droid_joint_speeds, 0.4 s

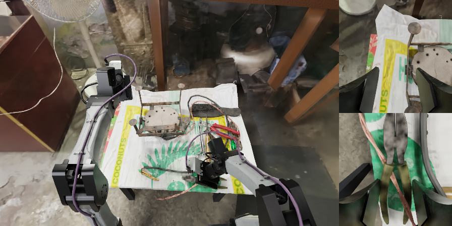R joints 12 82 39 -39 -27 -68, 209 -138 27, 3 46 -89, 99 -14 -4, 51. L joints -2 104 101 -25 -2 -2, 527 219 287, 88 1 -47, 2 -100 1, 60. Camera -50 15 854, 62 -1 -78, -3 -100 -2

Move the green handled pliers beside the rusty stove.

[0.13, 0.02, 0.01, 0.08, 0.04, 0.15, 0.90, 0.00, 0.00, 0.00, 0.00, 0.00, 0.00, 0.31]
